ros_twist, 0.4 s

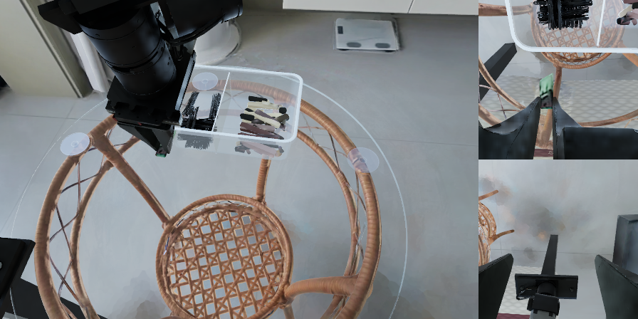R 271 -439 309, 48 1 -88, 1 -100 -1, 87. L 154 113 93, 26 1 -96, -13 -99 -5, 12. Camera -97 -22 425, 56 9 -82, 9 -99 -4

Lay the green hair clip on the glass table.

right_twist: {linear: {x: 0.000, y: 0.000, z: 0.000}, angular: {x: 0.00, y: 0.00, z: 0.00}}
right_gripper: {position: 0.087}
left_twist: {linear: {x: -0.027, y: 0.007, z: -0.093}, angular: {x: 0.03, y: 0.01, z: 0.00}}
left_gripper: {position: 0.000}
